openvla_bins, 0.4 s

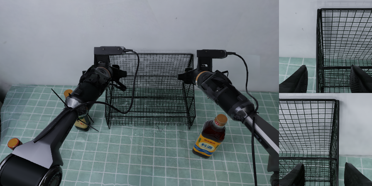R 197 -71 728, 0 -22 98, 100 0 0, 40. L -116 -81 729, -1 -22 97, 100 0 1, 41. Camera 794, 0 -61 -79

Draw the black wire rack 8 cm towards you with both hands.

135 112 156 121 127 127 89 122 112 157 121 128 129 89
